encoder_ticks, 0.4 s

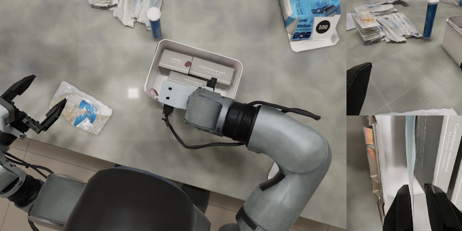R joints -117 -35 92 -13 84 70 5, 257 -30 94, 22 3 -98, 98 2 22, 13. L joints 11 18 79 -41 -23 51 -82, 158 288 172, 91 -32 -25, -32 -95 3, 82. Camera 157 4 695, 7 2 -100, 31 -95 0
718,1655,3091,1905,3000,2843,2104,13,2170,2256,2942,1580,1791,2626,1120,82

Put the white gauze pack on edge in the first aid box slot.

633,1612,3047,1875,3056,2891,2153,12,2170,2256,2942,1580,1791,2626,1120,82
